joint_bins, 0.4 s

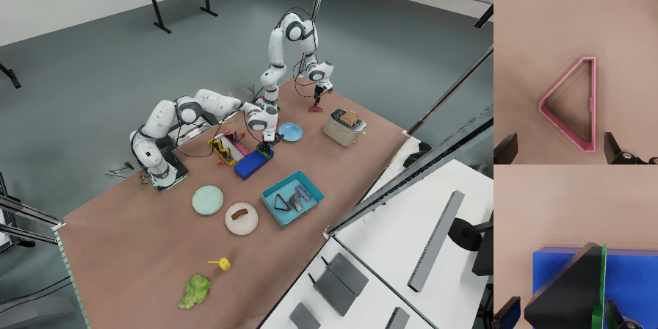R joints 85 48 -29 -79 25 121 51, 330 128 96, -1 0 -100, 1 -100 0, 83. L joints 7 -1 44 -156 1 155 10, 252 837 76, 0 0 -100, 65 -76 -1, 84. Camera 871 -572 1204, -40 38 -83, 68 73 0

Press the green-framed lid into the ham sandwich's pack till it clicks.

127 130 128 134 128 125 130 255 128 128 128 128 128 128 128 255
